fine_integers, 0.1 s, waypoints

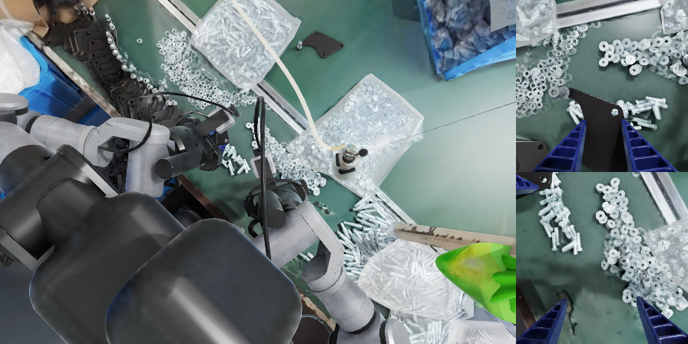R 231 29 104, 18 37 -91, 90 -44 0, 70. L 225 188 90, 46 -9 -88, -19 -98 0, 38. Camera 184 7 1171, 5 6 -100, 69 -72 -1
23117,2875,10420,-24431,-15159,-5240,6954,22498,18801,8953,29873,-2903,7482,3773

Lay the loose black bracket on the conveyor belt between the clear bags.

23126,2873,10437,-24377,-15204,-5181,6977,23455,18865,8264,29948,-2784,7417,0
